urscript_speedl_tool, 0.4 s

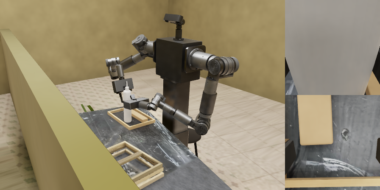R -125 753 1951, 19 94 -29, -83 -1 -56, 59. L -103 701 1800, -55 18 81, 83 0 56, 54. Camera 859, 0 34 94, 100 0 0

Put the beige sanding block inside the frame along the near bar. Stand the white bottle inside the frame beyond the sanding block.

speedl(in_tool([-0.006, 0.002, -0.005, 0.00, 0.00, -0.01]), a=5) # right
rq_move(69) # right
speedl(in_tool([-0.001, 0.002, 0.002, -0.01, -0.01, 0.01]), a=5) # left
rq_move(39) # left
